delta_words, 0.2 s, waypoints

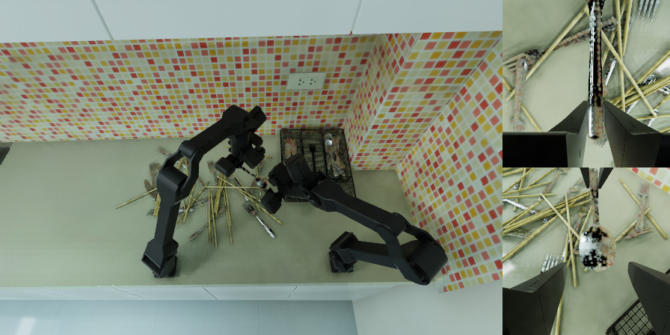R 44 786 427, -57 68 46, 62 -1 78, 56. L -65 797 519, -7 100 1, -63 -4 -77, 11. Camera 896, -2 84 53, 100 3 0

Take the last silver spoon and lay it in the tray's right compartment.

R left 10 down 4 away 8 tipaway 0 open 1 L close 11
